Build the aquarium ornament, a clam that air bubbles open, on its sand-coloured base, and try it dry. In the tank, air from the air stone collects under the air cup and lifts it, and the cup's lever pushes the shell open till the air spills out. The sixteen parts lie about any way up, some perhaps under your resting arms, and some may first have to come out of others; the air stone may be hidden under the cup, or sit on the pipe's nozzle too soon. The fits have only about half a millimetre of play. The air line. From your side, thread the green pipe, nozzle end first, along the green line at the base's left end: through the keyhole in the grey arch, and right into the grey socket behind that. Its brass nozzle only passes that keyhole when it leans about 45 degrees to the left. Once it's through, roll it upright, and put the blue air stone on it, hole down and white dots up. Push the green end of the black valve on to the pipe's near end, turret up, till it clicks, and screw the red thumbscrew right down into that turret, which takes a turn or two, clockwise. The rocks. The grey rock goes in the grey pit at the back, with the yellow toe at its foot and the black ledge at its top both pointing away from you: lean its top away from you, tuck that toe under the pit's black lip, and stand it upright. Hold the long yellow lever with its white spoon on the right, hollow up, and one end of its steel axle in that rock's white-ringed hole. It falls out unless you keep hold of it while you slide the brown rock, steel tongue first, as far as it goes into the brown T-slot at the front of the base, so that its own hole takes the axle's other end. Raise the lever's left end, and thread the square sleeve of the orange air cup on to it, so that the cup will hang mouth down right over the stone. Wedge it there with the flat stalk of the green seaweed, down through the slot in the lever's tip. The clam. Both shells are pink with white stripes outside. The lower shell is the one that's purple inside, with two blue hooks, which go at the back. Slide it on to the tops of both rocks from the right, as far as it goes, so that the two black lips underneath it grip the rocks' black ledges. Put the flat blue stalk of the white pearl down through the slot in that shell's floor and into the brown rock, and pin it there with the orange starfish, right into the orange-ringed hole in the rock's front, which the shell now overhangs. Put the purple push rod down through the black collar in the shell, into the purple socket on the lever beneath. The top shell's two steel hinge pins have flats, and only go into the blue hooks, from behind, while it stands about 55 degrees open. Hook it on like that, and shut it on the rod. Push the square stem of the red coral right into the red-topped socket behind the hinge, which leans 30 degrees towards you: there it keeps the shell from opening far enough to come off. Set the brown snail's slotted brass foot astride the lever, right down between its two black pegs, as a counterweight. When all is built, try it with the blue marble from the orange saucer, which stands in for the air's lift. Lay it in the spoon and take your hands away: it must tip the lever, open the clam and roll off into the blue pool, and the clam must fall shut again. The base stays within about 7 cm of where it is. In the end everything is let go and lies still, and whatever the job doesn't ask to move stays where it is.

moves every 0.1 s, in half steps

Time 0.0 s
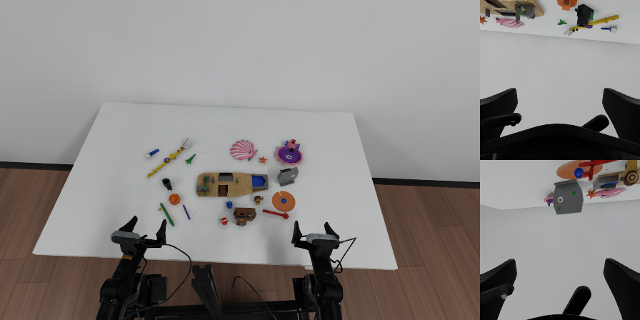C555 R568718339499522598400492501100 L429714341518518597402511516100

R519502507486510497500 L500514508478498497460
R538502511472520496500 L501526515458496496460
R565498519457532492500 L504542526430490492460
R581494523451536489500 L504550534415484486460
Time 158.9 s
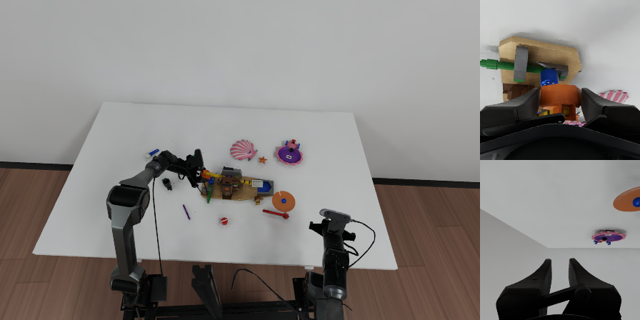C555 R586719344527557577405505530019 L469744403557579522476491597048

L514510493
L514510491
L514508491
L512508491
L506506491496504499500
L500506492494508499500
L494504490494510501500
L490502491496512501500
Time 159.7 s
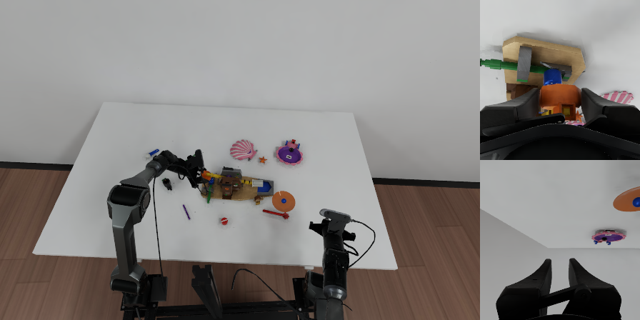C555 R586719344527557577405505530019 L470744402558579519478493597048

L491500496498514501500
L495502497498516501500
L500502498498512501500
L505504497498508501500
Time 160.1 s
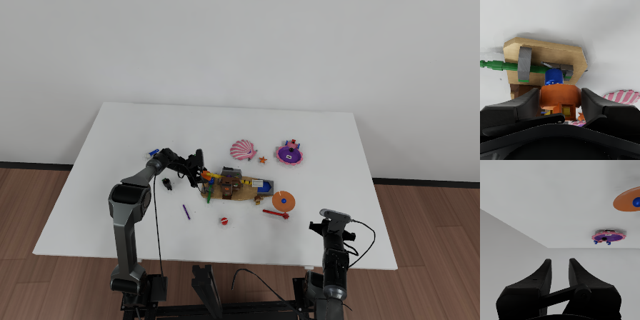C555 R586719344527557577405505530019 L470744402559579515483494598048

L503504497
L507506496
L512506493498502500500
L510506492
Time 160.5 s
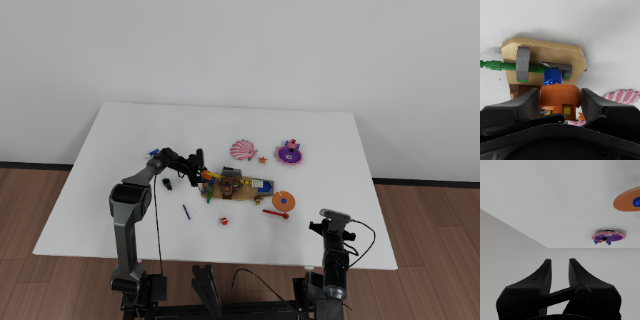C555 R586719344527557577405505530019 L471744402559580515484494599048

L508506492
L506506491
L506506493
L506506493
L506506493
L506504493
L506504493
L504504493
L503504495
L503502495
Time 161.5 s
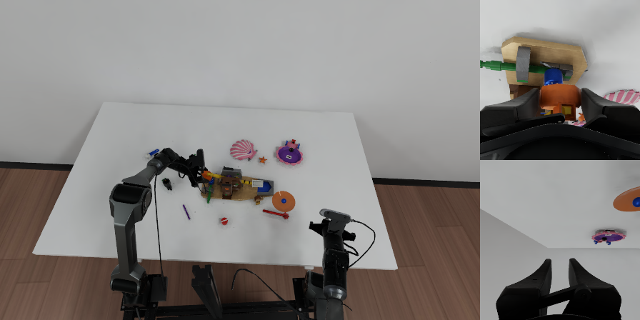C555 R586719344527557577405505530019 L471745402559580515484494598048

L503502495
L503500495
L503500497
L503500497
L503500497
L502498500502494500500
L499498504504486501500
L503498503504486499500
L509492506504490499500
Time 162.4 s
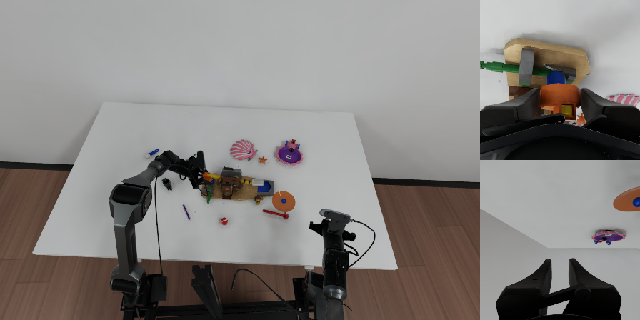C555 R586719344527557577405505530019 L472746401558580517480494598048

L512492509504494499500
L510492509
L506494510
L506494510
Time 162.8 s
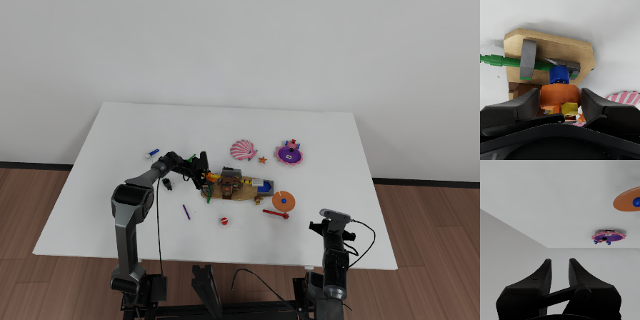C555 R586719344527557577405505530019 L475746401558579517479494598048

L506496510
L502496511
L500496508
L500496508
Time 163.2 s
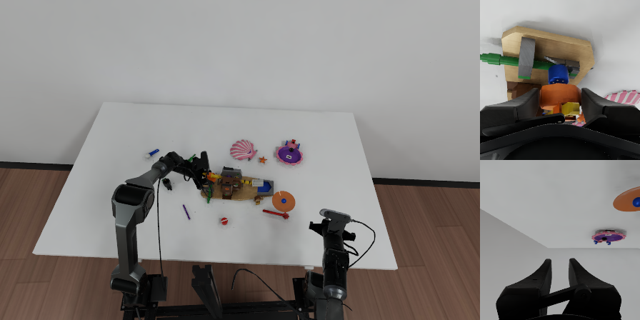C555 R586719344527557577405505530019 L475746401558579518479493597048

L500496508
L500496508
L500496508
L500496508
L500496508
L500496508
L498500508501496496500
L496506509502496490500
L493508511501496488500
L491510510502498484500
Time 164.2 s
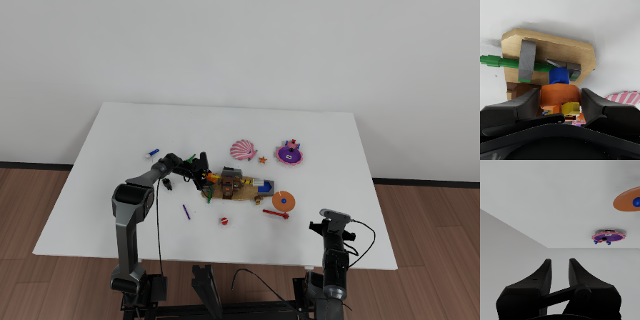C555 R586719344527557577405505530019 L475748401562577518478495597048

L491510510500498482500
L492508508501498486500
L492502508502498492500
L492498508
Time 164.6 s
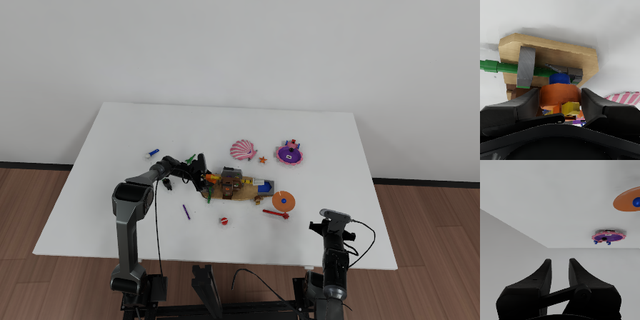C555 R586719344527557577405505530019 L476750401566573518478497597048

L490496508
L492496508
L490496508
L490496508
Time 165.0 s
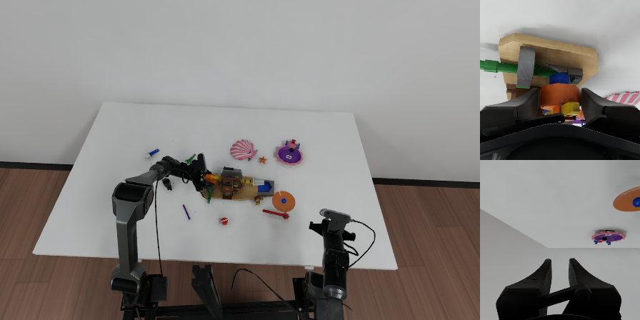C555 R586719344527557577405505530019 L476750401567572518478497597048

L492496508
L492496508
L492496508
L492496508
L494496509
L494496509
L494498507
L495498505
L497498503
L497498503
L497498503
L497498503
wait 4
L498500501500498500514
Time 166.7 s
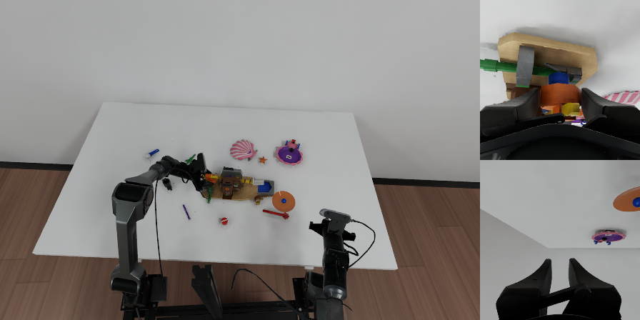C555 R586719344527557577405505530019 L475749401567572518478497597048

L500500502500498500509
hold
hold
hold
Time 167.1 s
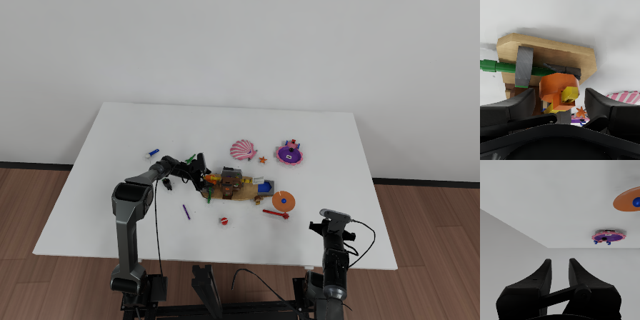C555 R586719344527557577405505530019 L475749401567572518477497597058

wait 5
L479476493
L458454486
L437440504493492504500
L429440520485484511500
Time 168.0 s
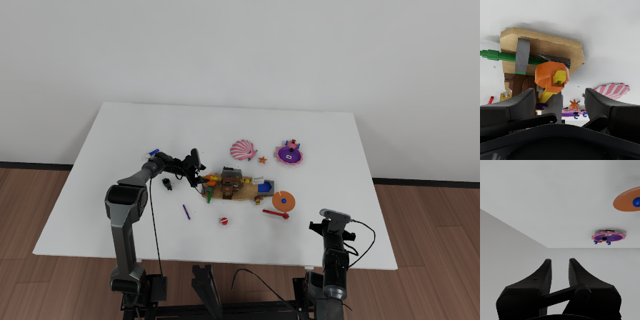C555 R586719344527557577405505530019 L470742402567572521475496597058

L434464552475468521495
L441484575469458528495
L440512589468444531491
L435538592466436533491
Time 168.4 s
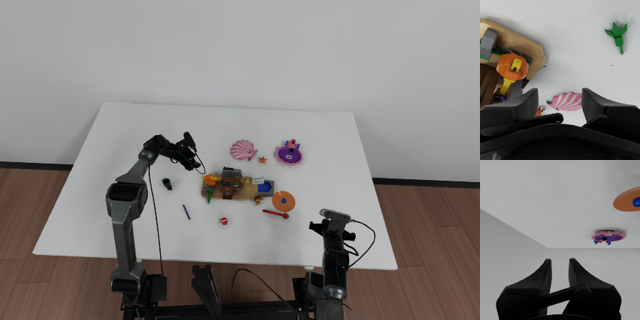C555 R586719344527557577405505530019 L458736418549583526449503586048

L437556586470434530491
L444564581475434529491
L454570565482442525491
L462572555489448522491
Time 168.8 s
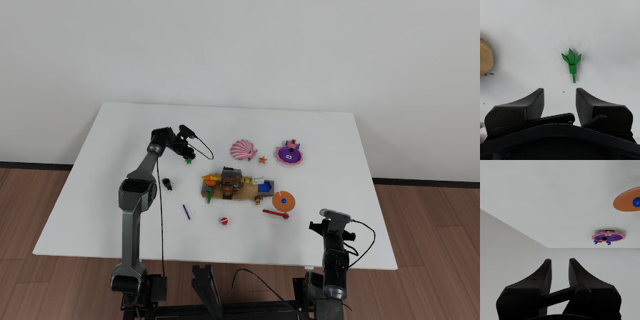C555 R586719344527557577405505530019 L450743430529591529424504565037

L479572536492468515491
L494570523496484509494
L502548511497496505500
L503528505
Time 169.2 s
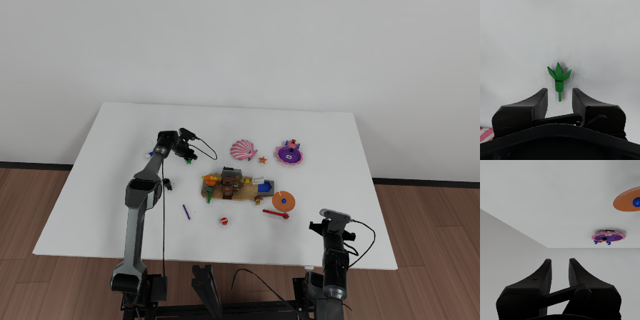C555 R586719344527557577405505530019 L448754434520594529415502553028

L503510505
L503504505
L501506504
L501508502
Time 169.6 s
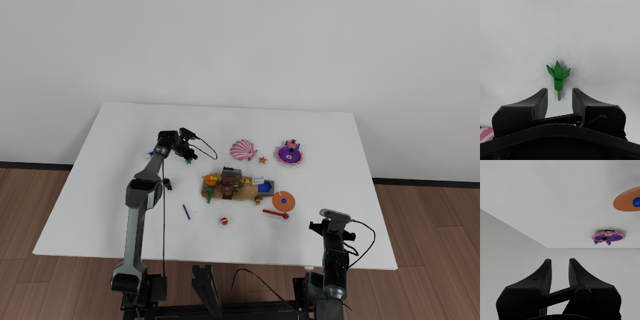C555 R586719344527557577405505530019 L448754435519594529415501553028

L502510500
L502506500
hold
hold
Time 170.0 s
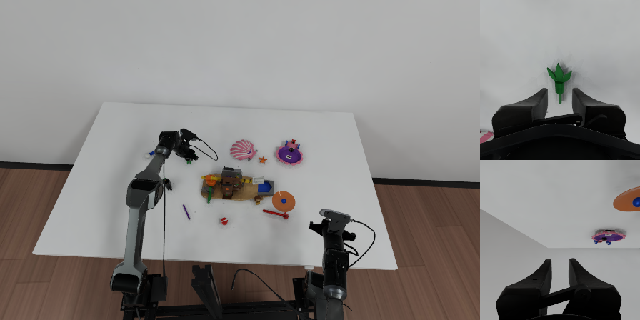C555 R586719344527557577405505530019 L448755435519594529416500554028

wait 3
L501510502501500502500
L501516504503500505500
L503520505504500507500
L502520500
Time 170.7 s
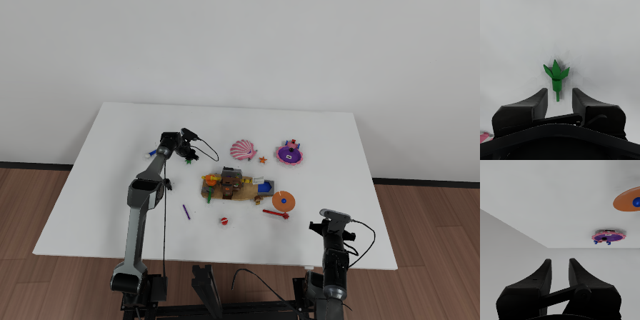C555 R586719344527557577405505530019 L448756436517593532416496554028

L502522499499498504500
L500524498499498504500
L500526498501498506500
L502524499501500506500
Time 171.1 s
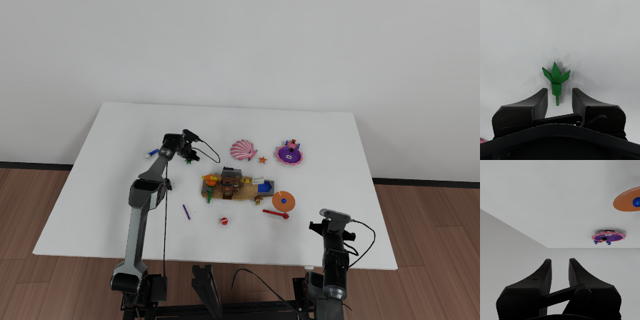C555 R586719344527557577405505530019 L449758437514593534416493553028

L501520496
L501514494
L497510493
L499508494
L499508494
L499508496
L499508496
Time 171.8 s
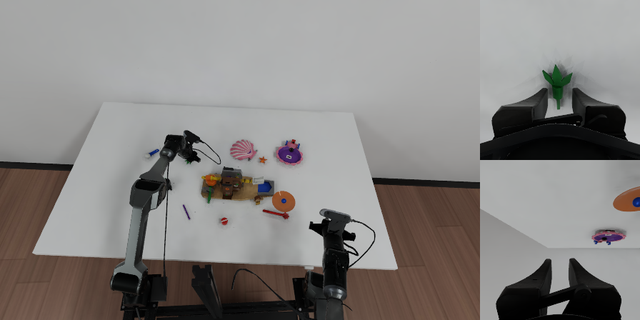C555 R586719344527557577405505530019 L449760437513593534416492553028

L499506496
L499504496
hold
hold
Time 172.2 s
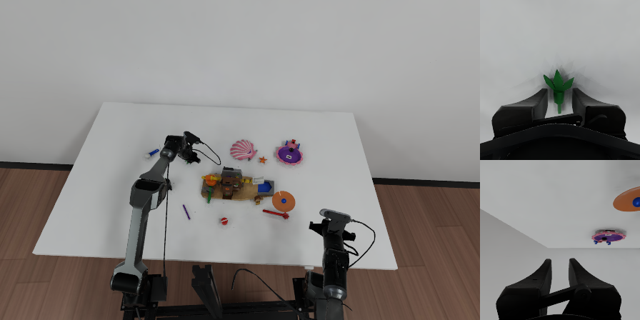C555 R586719344527557577405505530019 L449761437513594533416493553028

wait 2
L500498500500500500495
L500498500500500500495
L500498500500500500492
L500498500500500500492
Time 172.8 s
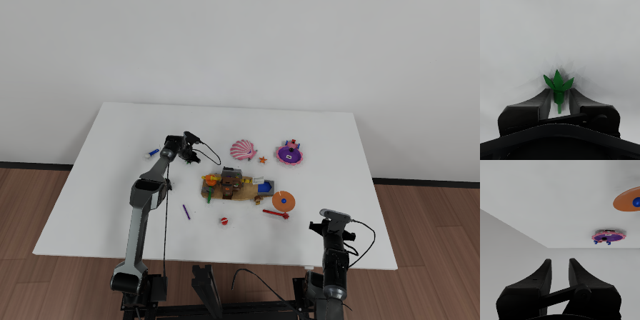C555 R586719344527557577405505530019 L449761437513594533416493553019

L500498500500500500492
L500498500500500500492
L500498502500500500494
L500498500500500500495
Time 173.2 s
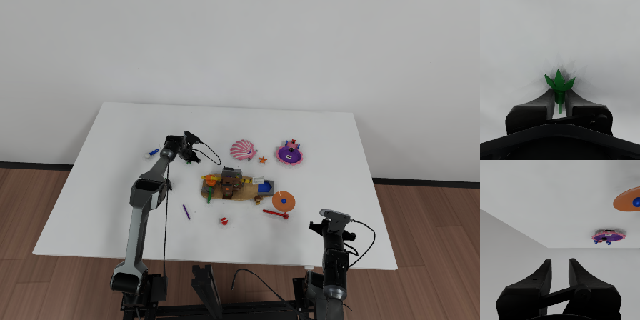C555 R586719344527557577405505530019 L449761437513594533416493553012

L500498500500500500495
L500498500500500500495
L500498500500500500506
hold
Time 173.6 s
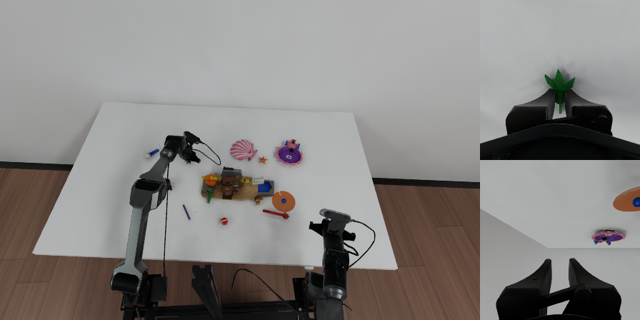C555 R586719344527557577405505530019 L449761437513594533416493553011

hold
hold
R481492504511488496500 L506468493503502505500
R461484507520478492500 L510436486506506510500
R438474510534464487500 L529422457519522525500
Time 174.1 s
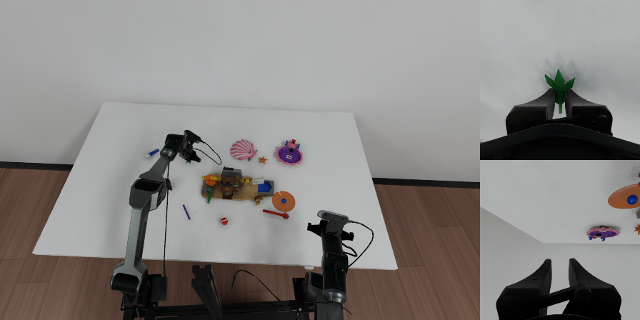C555 R583718344523552582403506524019 L449755435510594534417489555012

R424466509541456483500 L544422434531536536500
R407458509545446482500 L558428421542552541500
R395454510547438482500 L564430421549560536500
R384450505546434480500 L562428420553566529500
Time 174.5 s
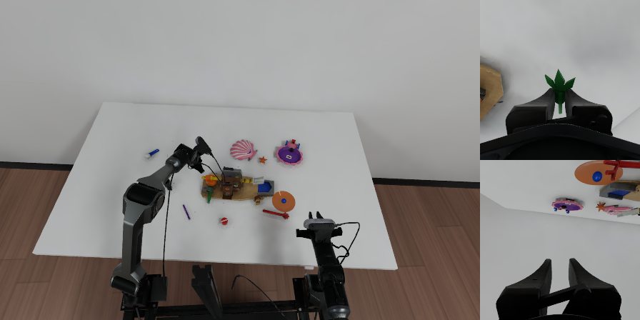C555 R568713346499530595401512495019 L458743420503586550441461571012

R379446500544432480500 L562426418553570521500
R371446496539432474500 L564426419552572514500
R368448496536434469500 L567426417552574508500
R365458499530434462500 L572426412549576501500
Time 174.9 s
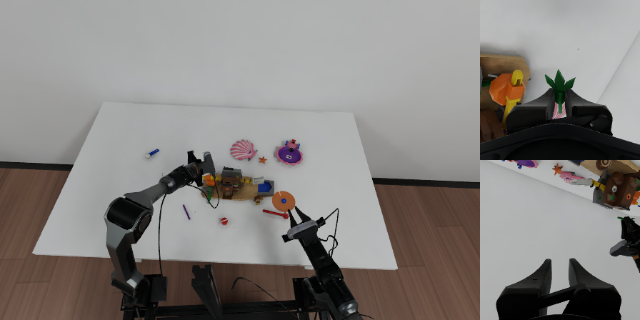C555 R547705346465514593412529462019 L467731407520570568476436573012

R407472501521458470500 L553448439533554498500
R449478500514480483500 L534472467517528496500
R480488497508500494500 L515492489507510497500
R451482499509490488500 L530478462517528498500
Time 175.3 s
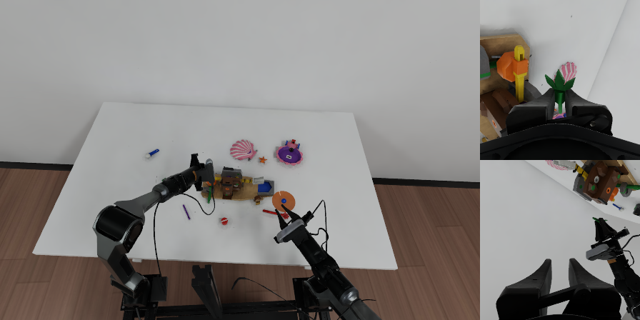C555 R537703346452513587423542452019 L472726401533563570489429569012

R445484499508492483500 L528480461517526498500
R414480500516490465500 L543462438524546493500
R394482504521494447500 L554448420529558490500
R380494505521502427500 L567438399530574486500
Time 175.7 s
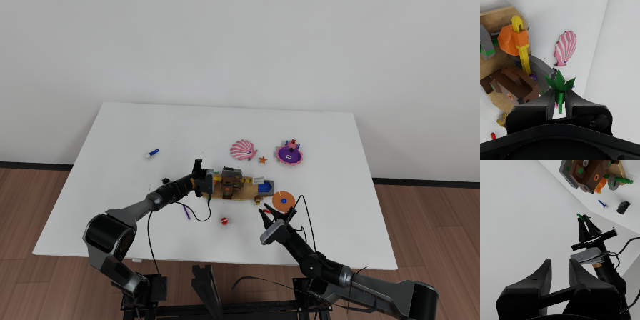C555 R521700345446515583438559448019 L479719390553553566504420560012

R379500500523508419500 L569436389530580486500
R404506514519514435500 L563438391526578488500
R423512529516516448500 L558442394523574489500
R448514545509510471500 L544452408518566492500
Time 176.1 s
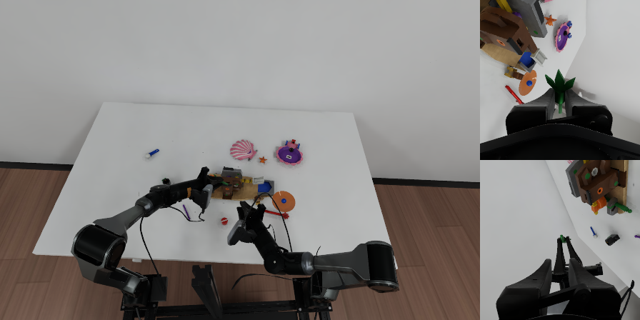C555 R505702349459525588462583459019 L490709374580540545521411541012

R461512552505504487500 L535462420514558493500
R479506536 L520476449507536496500
R482502514 L510482476503518497500
R485498501499494504500 L501490494501504496500
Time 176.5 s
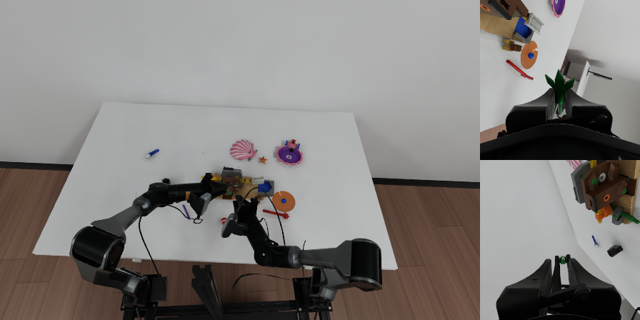C555 R502704355463525589466586461019 L493706365588537529528409532012

R488496497 L500492502
R490496498 L500492502
R490496498 L498492501
R492496498 L500492502
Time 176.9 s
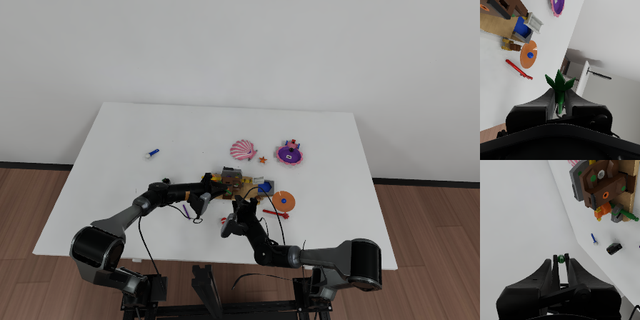C555 R501704355461525589465585460019 L493706366588537529527409532012

R494498499 L500494502
hold
hold
hold
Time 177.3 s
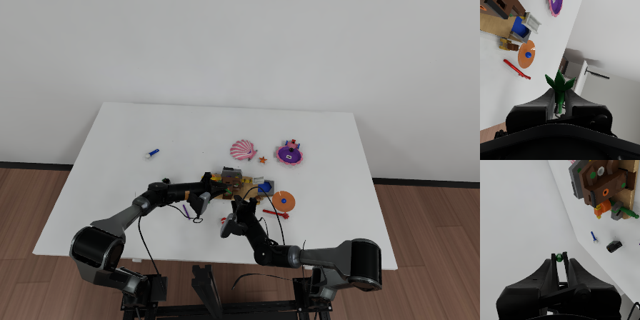C555 R501704354460525588465585460019 L493705366589536529526409532012

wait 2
R495502511
R491504520
R492504519
R490506518502500499500
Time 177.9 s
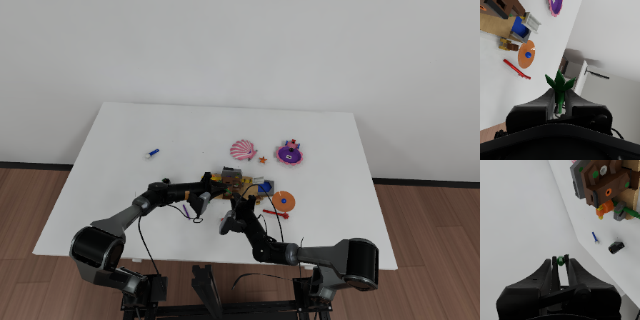C555 R500704357460525588465585460019 L493705366589536529526409532012

R490506518
R490506518
R493504513
R493504511
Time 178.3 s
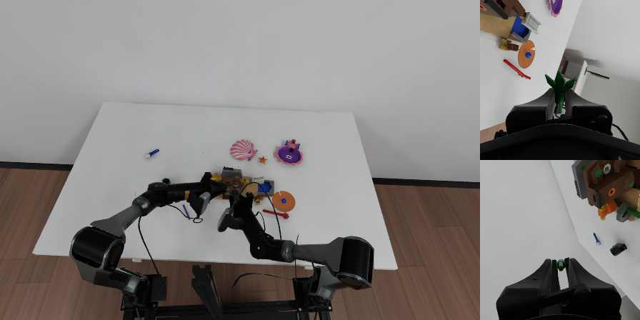C555 R498704360461524589465585461019 L493705366589536529526409532012

R493504513500498498500
R492504515
R492506515
R494504509
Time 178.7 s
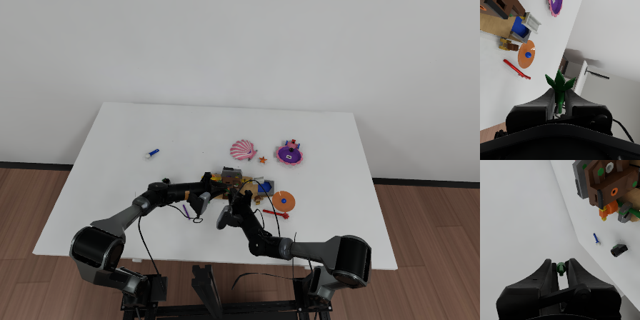C555 R497705362460524588466586461019 L493705366589536529526409532012

R497504505
hold
R500502502502500499495
R500502500502500499495
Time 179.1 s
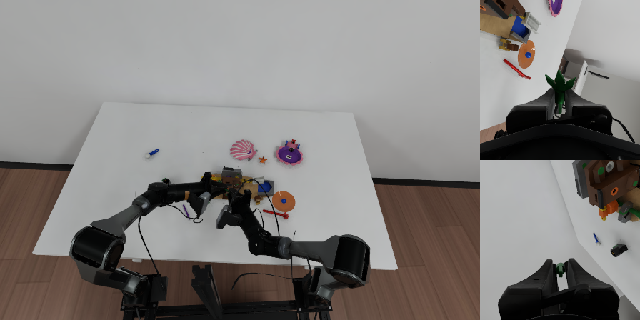C555 R497705362460524588466586461015 L493705366589536529526409532012

R500502500502500500493
R502500500500502500494
R502500500500502500495
R504500501502502499495
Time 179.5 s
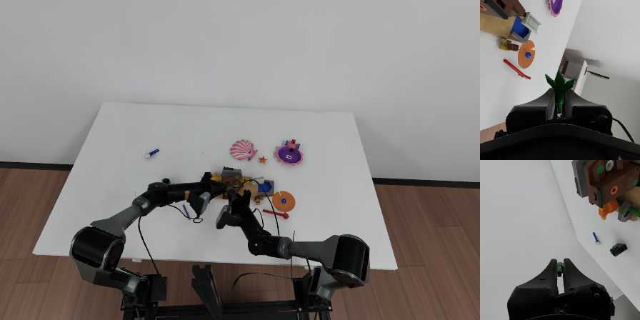C555 R497705362459524588466586461005 L493705366589536529526409532012

R502500500502502499495
hold
hold
hold
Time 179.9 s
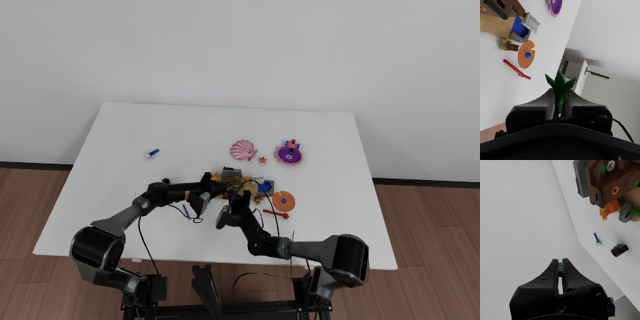C555 R497705362460523589466586462003 L493705366589536529526409532012

R502500500500500500506
hold
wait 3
L500500500498500500514
L500500500498500500514
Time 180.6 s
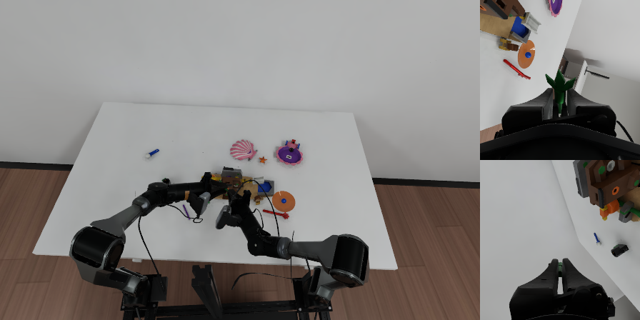C555 R497705362460523589466586462004 L493705366589536529526409532020

L500500500500500500509
hold
hold
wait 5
R501498502507492497500 L470490489
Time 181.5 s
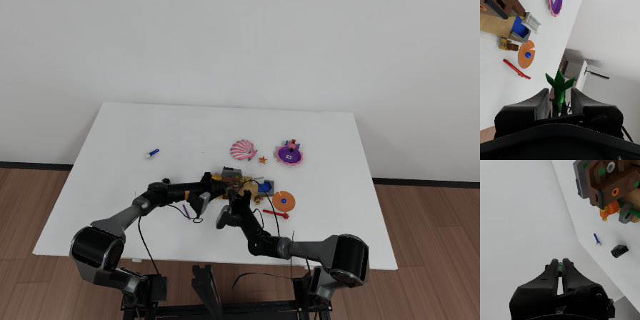C555 R497705363460523589466586462004 L492705366589535530526409532025

R503496505515484495500 L441478480
R501492506522472495500 L416486474489474493500
R497490505526464496500 L407502474477448484500
R493488504524458495500 L400518481469424476500
